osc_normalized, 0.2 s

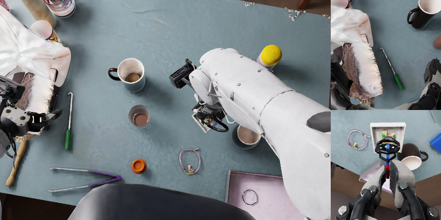R 403 -96 187, -6 -7 -100, 74 -67 1, 5. L 354 353 221, 78 -21 -59, -26 -97 1, 120. Camera 189 -6 1039, 23 4 -97, 17 -99 0

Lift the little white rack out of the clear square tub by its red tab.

[0.004, 0.012, -0.115, -0.008, -0.002, -0.106, 1.00, 0.000, 0.000, 0.000, 0.000, 0.000, 0.000, -1.00]
